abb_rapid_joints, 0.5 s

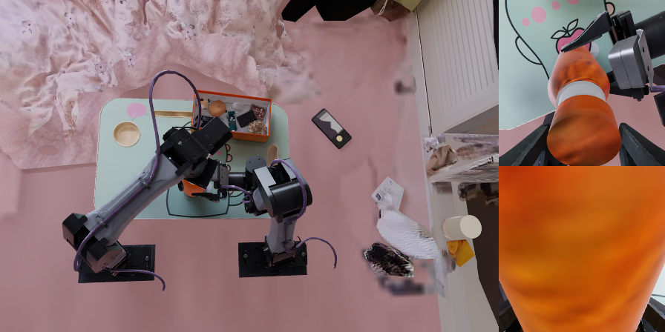R joints 17 114 16 81 -71 -19, 214 4 95, 2 100 -10, 100 -2 4, 69. L joints -47 96 101 -90 0 -22, 209 7 247, 5 -6 -100, -42 -91 3, 47. Camera 8 -3 1164, 23 -13 -96, -3 -99 13
T_ROB_R: MoveAbsJ [17.1,114.3,15.6,81.2,-70.6,-19.0], vmax, fine, tool0;
T_ROB_R: g_MoveTo 69.2;
T_ROB_L: MoveAbsJ [-46.8,96.1,100.8,-90.4,0.3,-21.7], vmax, fine, tool0;
T_ROB_L: g_MoveTo 46.6;

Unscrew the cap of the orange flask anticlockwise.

T_ROB_R: MoveAbsJ [14.1,111.7,14.2,72.1,-71.6,-24.1], vmax, fine, tool0;
T_ROB_R: g_MoveTo 89.6;
T_ROB_L: MoveAbsJ [-40.7,80.1,90.9,-73.9,3.6,-13.7], vmax, fine, tool0;
T_ROB_L: g_MoveTo 2.4;
